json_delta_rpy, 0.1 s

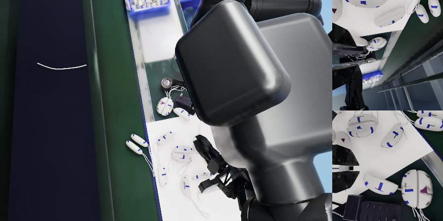R 13 -162 127, 19 22 -96, -50 -82 -29, 10. L 19 -22 140, 35 -90 -26, -23 -36 90, 34. Camera 194 122 1040, -7 -32 -94, -98 20 0

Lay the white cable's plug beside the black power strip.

{"right": {"position": {"x": 10.9, "y": 4.2, "z": 0.9}, "rotation": {"roll": 2.0, "pitch": 1.5, "yaw": -6.1}, "grip": 0.00}, "left": {"position": {"x": 2.2, "y": -10.1, "z": -0.5}, "rotation": {"roll": -0.5, "pitch": 0.1, "yaw": -0.2}, "grip": 0.29}}
